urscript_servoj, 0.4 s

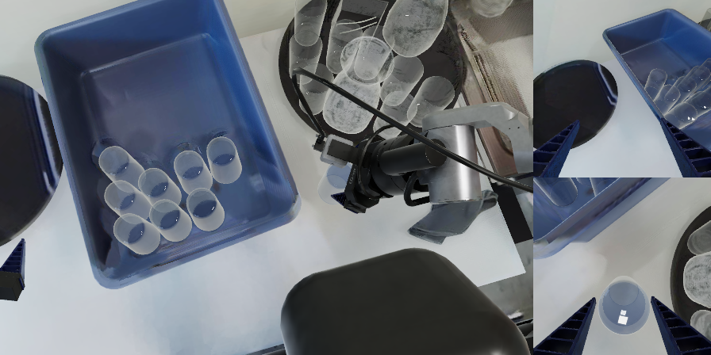R joints 80 -139 -73 -131 -72 35 -65, 332 -136 100, 26 39 -88, 83 -56 0, 72. L joints 47 66 59 -123 108 50 117, 339 422 268, 77 -29 -58, -36 -93 -2, 103. Camera 130 58 1013, 25 -7 -97, -26 -97 0
servoj([1.4014, -2.4342, -1.2678, -2.2924, -1.2517, 0.6055, -1.1267]) # right
rq_move(78) # right
servoj([0.8151, 1.1497, 1.0367, -2.1475, 1.8868, 0.8707, 2.0492]) # left
rq_move(0) # left

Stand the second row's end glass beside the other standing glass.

servoj([1.2624, -2.3742, -1.3268, -2.3101, -1.5109, 0.6779, -1.2757]) # right
rq_move(76) # right
